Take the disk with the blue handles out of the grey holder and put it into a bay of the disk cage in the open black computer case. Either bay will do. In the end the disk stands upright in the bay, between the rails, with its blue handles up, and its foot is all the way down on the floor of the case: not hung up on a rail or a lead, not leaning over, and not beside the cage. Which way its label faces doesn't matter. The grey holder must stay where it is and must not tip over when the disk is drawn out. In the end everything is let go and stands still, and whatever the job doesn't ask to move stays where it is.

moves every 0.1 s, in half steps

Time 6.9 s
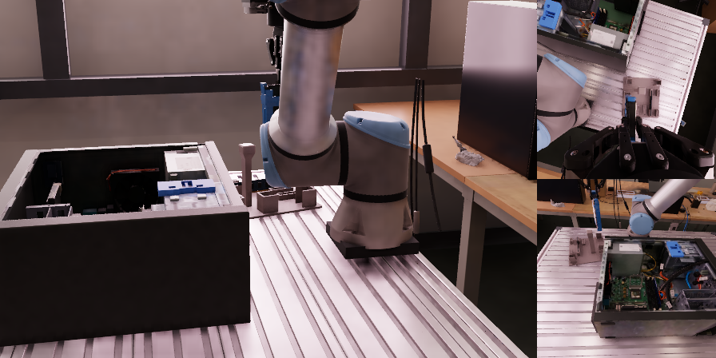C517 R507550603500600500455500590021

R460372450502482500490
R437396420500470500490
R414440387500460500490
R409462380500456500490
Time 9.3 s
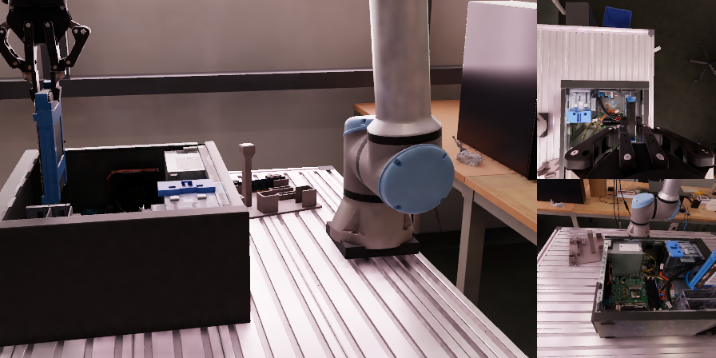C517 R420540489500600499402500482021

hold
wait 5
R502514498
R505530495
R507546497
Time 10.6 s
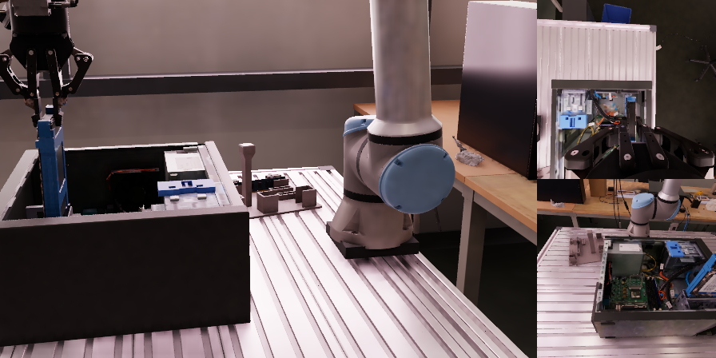C517 R421549489499600499402499482021

R502530502
R502540500
R502550500
R502572500
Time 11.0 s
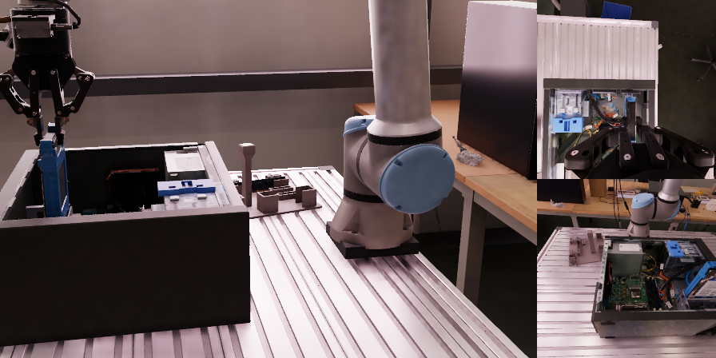C517 R421556489499600499402499482021

R500586500
R500594500
R500594500
R502576500
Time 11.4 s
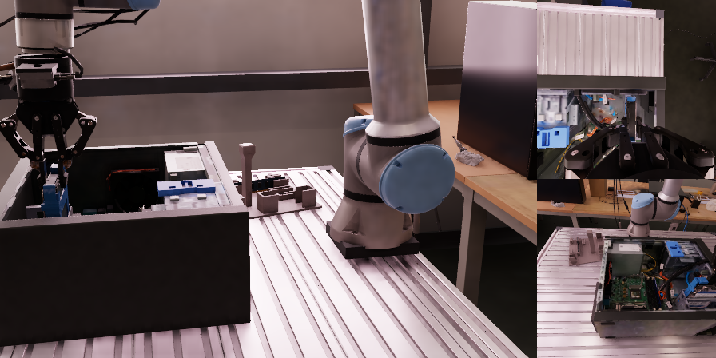C517 R420573488499600499402499482021

R502558500
R502538500
R502534502
R502530502
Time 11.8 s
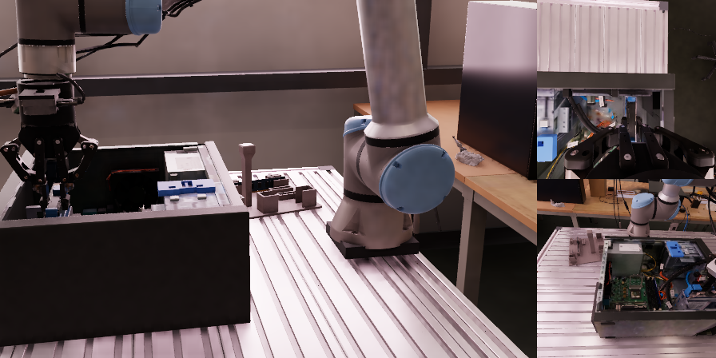C517 R420580488499600499402499482021

R502530502
R502520500
R504510501
hold
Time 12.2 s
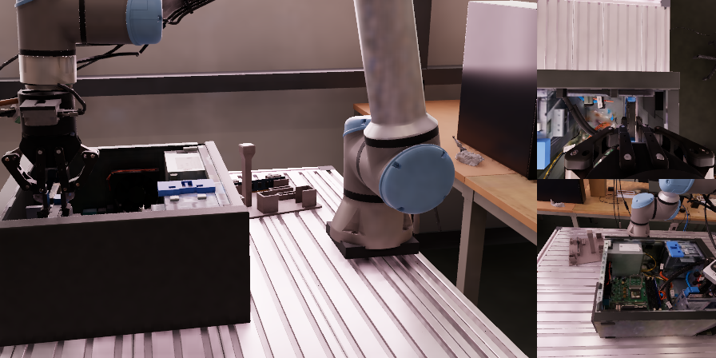C517 R420583488499600499402499482021

hold
hold
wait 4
R500498500500500500519
R500500500500500500519
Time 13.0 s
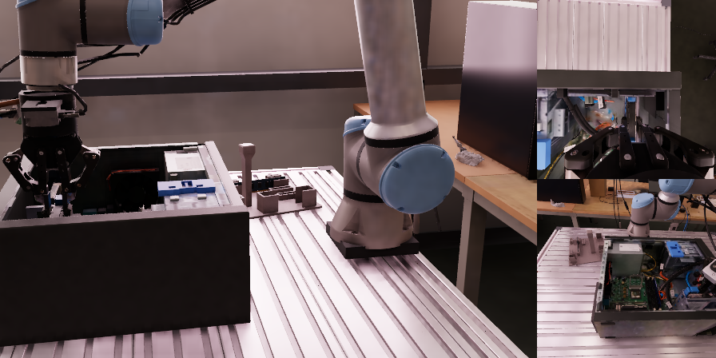C517 R421584488499600499402499482026

R500492500500500500519
R500484500500500500510
R500460500
R498444500
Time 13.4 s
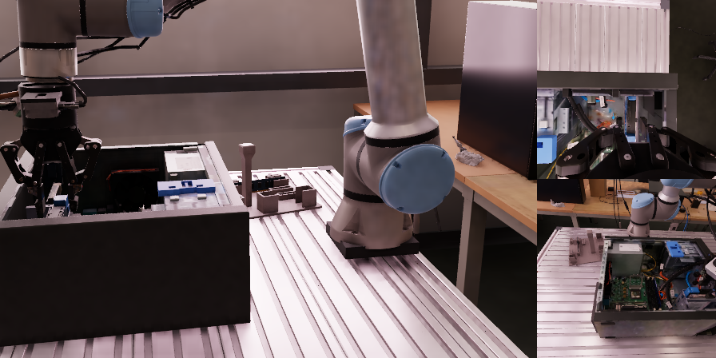C517 R421579489499600499402499482040

R498418500
R498404500
R500414500
R500436500
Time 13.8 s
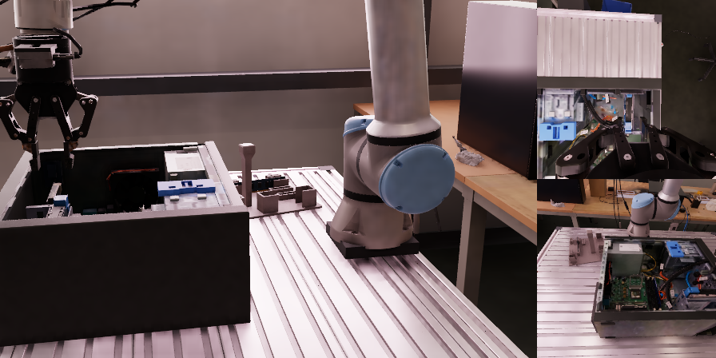C517 R421564489499600499402499482040

R500470500
R498486500
hold
hold
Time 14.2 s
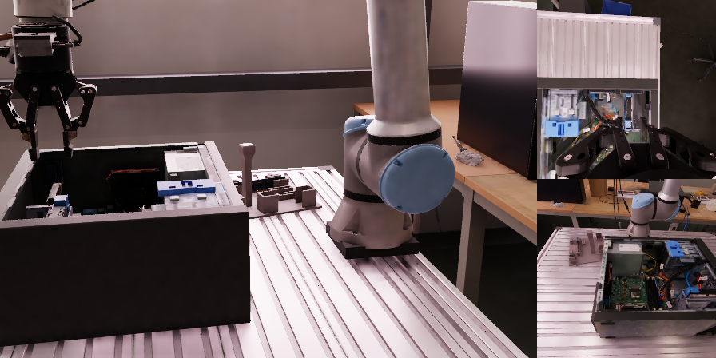C517 R421561489499600499402499482040

hold
hold
hold
hold
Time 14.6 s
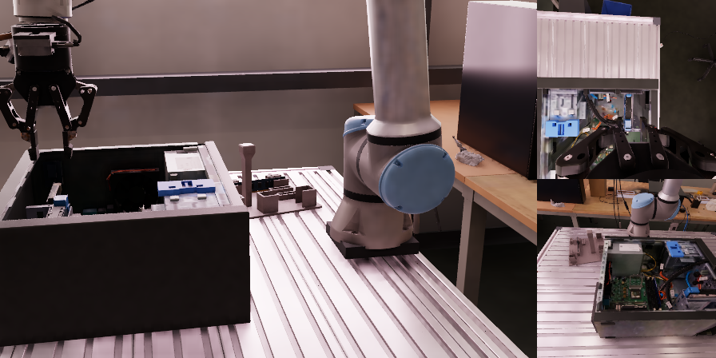C517 R421561489499600499402499482040

hold
hold
hold
hold
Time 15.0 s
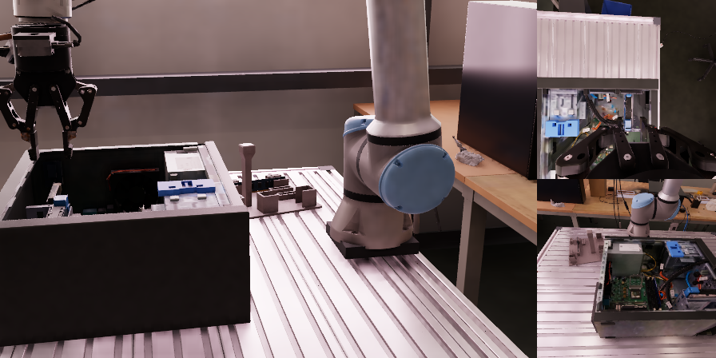C517 R421561489499600499402499482040

hold
hold
hold
hold
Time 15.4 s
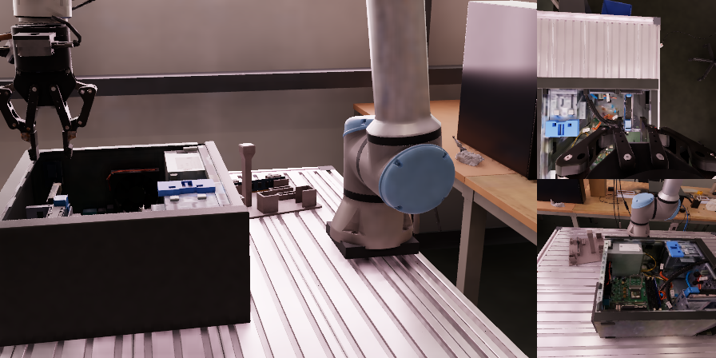C517 R421561489499600499402499482040

done
